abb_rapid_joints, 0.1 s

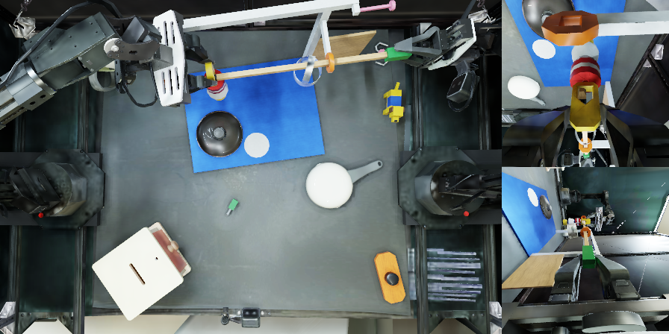R joints -98 8 41 79 101 131, 271 -288 226, -14 99 1, 1 0 100, 20. L joints 36 -2 3 -14 62 -147, 219 71 251, 7 -47 -88, 99 11 2, 32. Camera 3 -10 870, 6 1 -100, 0 -100 -1
T_ROB_R: MoveAbsJ [-98.4,7.6,40.7,79.1,100.6,131.3], vmax, fine, tool0;
T_ROB_R: g_MoveTo 19.9;
T_ROB_L: MoveAbsJ [36.2,-2.1,3.3,-14.3,61.7,-147.5], vmax, fine, tool0;
T_ROB_L: g_MoveTo 31.5;

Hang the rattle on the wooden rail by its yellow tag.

T_ROB_R: g_MoveTo 7.4;
T_ROB_L: MoveAbsJ [35.2,1.4,1.2,-14.8,61.5,-148.6], vmax, fine, tool0;
T_ROB_L: g_MoveTo 20.3;
